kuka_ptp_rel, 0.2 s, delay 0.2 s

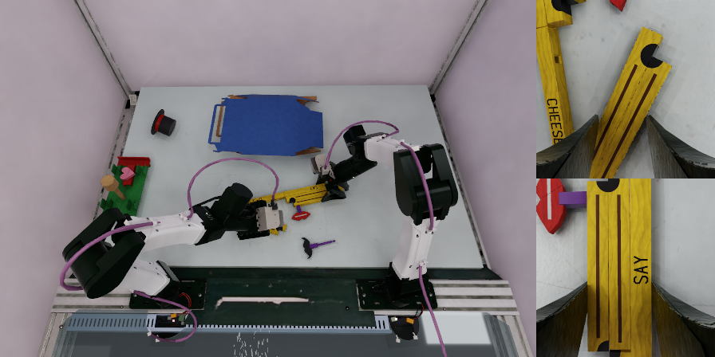R joints 12 114 70 -47 -52 -90, 309 -128 20, -18 76 -62, 98 22 -2, 55. L joints -47 80 28 4 13 38, 205 64 26, 28 -64 -72, -95 -10 -28, 45. Camera -163 11 941, 49 3 -87, 0 -100 -3

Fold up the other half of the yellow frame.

R: GRIP(13.9)
L: PTP_REL {A1 0.23, A2 0.54, A3 -0.14, A4 0.50, A5 0.37, A6 0.04}
L: GRIP(44.0)
